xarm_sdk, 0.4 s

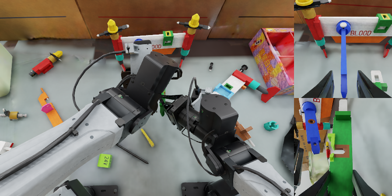R 273 -54 124, 71 56 -42, -28 -32 -90, 29. L 357 16 184, 86 4 -50, 6 -100 4, 35. Camera 80 6 553, 43 -1 -90, -3 -100 0
right.set_servo_cartesian([273.4, -54.2, 123.7, -115.0, -4.2, -49.5])
right.set_gripper_position(255)
left.set_servo_cartesian([357.1, 16.3, 184.3, 175.9, -59.7, 7.2])
left.set_gripper_position(299)

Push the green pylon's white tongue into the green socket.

right.set_servo_cartesian([287.5, -65.4, 143.2, -108.0, -1.3, -48.8])
right.set_gripper_position(0)
left.set_servo_cartesian([357.1, 16.3, 184.4, 175.8, -59.6, 7.2])
left.set_gripper_position(298)
